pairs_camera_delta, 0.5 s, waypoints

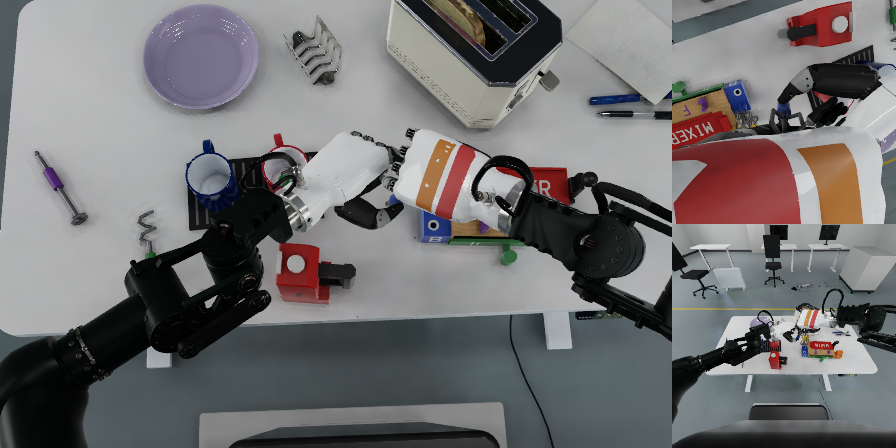R 94 -41 813, -21 14 97, -94 -30 -16, 4, tips -49 116 192, -56 145 211, -55 106 159, -75 108 152, -96 111 146. L 86 -33 871, 86 33 38, 30 -94 13, 15, tips 35 118 187, 39 167 195, 42 129 142, 58 138 132, 77 146 123. Camera 1075, 0 -26 -97

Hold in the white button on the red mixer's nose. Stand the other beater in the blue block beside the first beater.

R: position x=-1 y=+0 z=+0 rotation rx=-0.1 ry=-0.3 rz=+0.1 grip=-4 | L: position x=+0 y=+0 z=+0 rotation rx=-0.4 ry=+0.3 rz=-0.5 grip=+22 thumb thumb_x=+0 thumb_y=-7 thumb_z=+1 index index_x=+0 index_y=+7 index_z=+1 ring ring_x=+0 ring_y=+0 ring_z=+0
